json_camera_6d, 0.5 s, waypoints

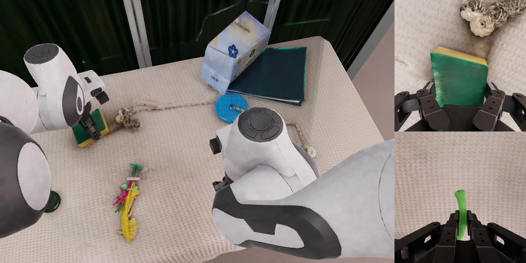R 97 138 780, 0 46 89, 93 -33 17, 11. L -318 -11 944, 1 46 89, 62 69 -36, 68. Camera 851, 0 -46 -89
{"right": {"position": [0.097, 0.138, 0.780], "rotation": [-0.373, -0.825, 0.426, 0.928, -0.331, 0.171], "gripper": 0.011}, "left": {"position": [-0.318, -0.011, 0.944], "rotation": [0.784, -0.554, 0.282, 0.621, 0.695, -0.363], "gripper": 0.068}}

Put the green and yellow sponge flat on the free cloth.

{"right": {"position": [0.241, 0.127, 0.799], "rotation": [-0.376, -0.824, 0.424, 0.927, -0.335, 0.170], "gripper": 0.000}, "left": {"position": [-0.318, -0.011, 0.944], "rotation": [0.784, -0.553, 0.282, 0.621, 0.695, -0.363], "gripper": 0.027}}
